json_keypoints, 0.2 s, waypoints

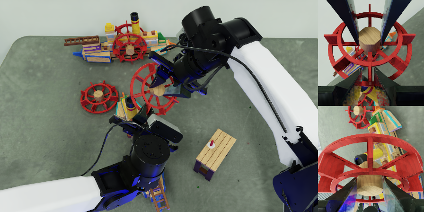R 392 -6 242, 11 62 -78, -11 -77 -63, 31. L 344 21 221, 98 0 -17, -11 -77 -63, 15. Camera 5 -8 708, 58 0 -81, 1 -100 0
{"right": {"points": [378.1, -80.0, 335.8, 394.6, 13.8, 258.4, 388.9, -25.7, 226.3]}, "left": {"points": [226.3, 21.0, 242.1, 342.5, 7.9, 210.2, 346.3, 35.1, 232.4]}}

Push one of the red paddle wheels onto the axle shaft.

{"right": {"points": [383.5, -82.0, 325.5, 392.6, 1.2, 238.9, 393.4, -14.4, 226.4]}, "left": {"points": [200.3, 19.9, 246.6, 316.0, 6.2, 212.9, 320.3, 33.4, 235.4]}}
